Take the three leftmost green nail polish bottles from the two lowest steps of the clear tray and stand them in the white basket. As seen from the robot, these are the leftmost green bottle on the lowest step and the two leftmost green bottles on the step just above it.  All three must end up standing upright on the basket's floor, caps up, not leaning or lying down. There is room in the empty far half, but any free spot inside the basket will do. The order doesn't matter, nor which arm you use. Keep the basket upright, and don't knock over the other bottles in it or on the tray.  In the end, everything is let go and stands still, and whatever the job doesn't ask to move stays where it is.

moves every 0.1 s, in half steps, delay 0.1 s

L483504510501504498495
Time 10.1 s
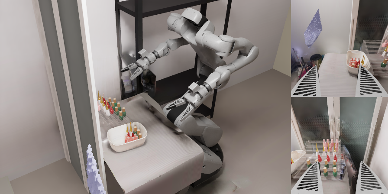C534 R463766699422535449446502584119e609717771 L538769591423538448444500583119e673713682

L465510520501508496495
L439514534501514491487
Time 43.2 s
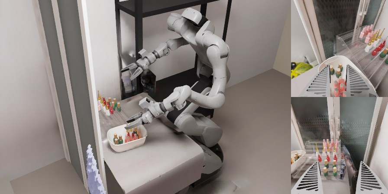C534 R463766699422535449446502584119e609717771 L471781584420558511513499599049e608754609

done
